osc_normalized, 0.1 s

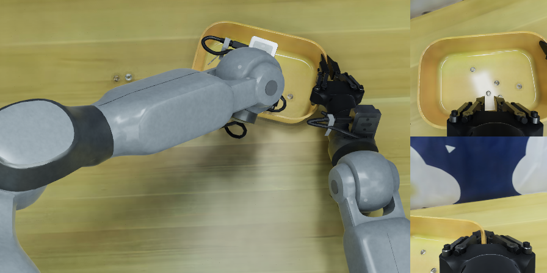R 608 -224 62, 87 5 -50, -1 -99 -12, 9. L 552 -93 46, 29 -11 -95, -36 -93 0, 19. Camera 162 15 1226, 25 -1 -97, -4 -100 0

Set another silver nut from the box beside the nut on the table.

[0.000, 0.000, 0.000, 0.000, 0.000, 0.000, 0.85, 0.002, -0.005, -0.013, 0.000, 0.000, 0.000, 0.55]
